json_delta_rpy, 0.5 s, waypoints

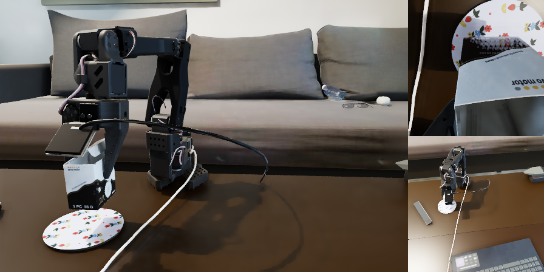R 151 -85 88, 8 -4 -100, -5 -100 3, 37. Camera 502 69 220, -97 -4 -25, -4 100 0

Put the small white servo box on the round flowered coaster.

{"arm": {"position": {"x": -4.0, "y": -17.0, "z": -21.9}, "rotation": {"roll": 0.2, "pitch": 0.3, "yaw": -4.1}, "grip": 0.28}}
